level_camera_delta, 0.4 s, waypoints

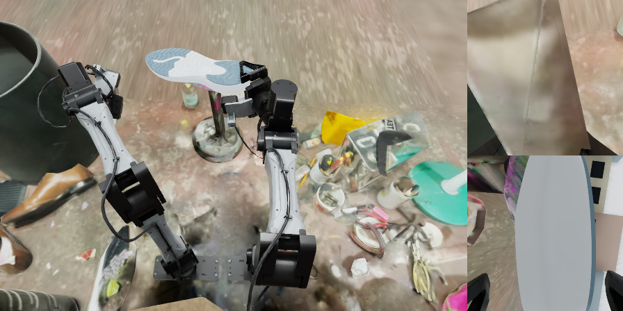R 43 541 540, -41 13 90, -18 -98 5, 97. L -369 660 549, -14 76 64, 97 23 -6, 36. Camera 916, 2 87 49, 100 -2 0

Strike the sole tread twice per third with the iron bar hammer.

R500493500502500501501 L570619460450467469464
